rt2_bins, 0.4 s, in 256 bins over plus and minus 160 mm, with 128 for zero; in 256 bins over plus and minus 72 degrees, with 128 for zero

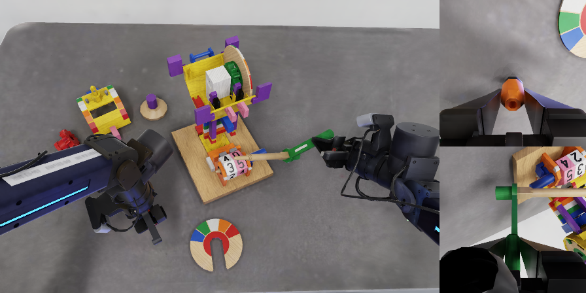R 358 -216 134, 68 55 -47, -31 81 50, 18. L 233 129 37, -1 -6 -100, -86 -51 3, 27. Camera 8 -2 700, 51 -2 -86, 0 -100 2

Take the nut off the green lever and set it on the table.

0 144 107 149 124 102 122 255 128 128 128 128 128 128 255
